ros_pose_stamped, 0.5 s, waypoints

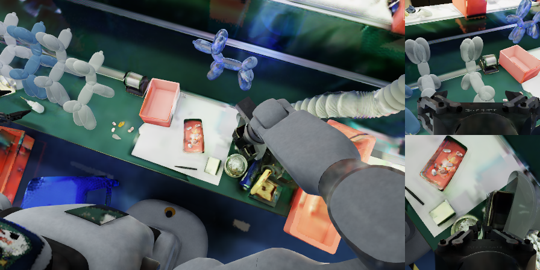R 422 -243 166, 9 12 -99, 81 -59 0, 9. L 296 463 275, 75 -29 -60, -37 -93 -2, 102. Camera 144 -198 966, 31 11 -94, 33 -95 0
right_pose: {position: {x: 0.4219, y: -0.2426, z: 0.1659}, orientation: {x: -0.890, y: -0.450, z: -0.066, w: 0.033}}
right_gripper: {position: 0.0093}
left_pose: {position: {x: 0.2957, y: 0.4635, z: 0.2754}, orientation: {x: 0.877, y: -0.173, z: 0.442, w: 0.078}}
left_gripper: {position: 0.1016}

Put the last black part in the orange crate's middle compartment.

right_pose: {position: {x: 0.4297, y: -0.4377, z: 0.1688}, orientation: {x: -0.859, y: -0.508, z: -0.056, w: 0.033}}
right_gripper: {position: 0.0047}
left_gripper: {position: 0.1018}
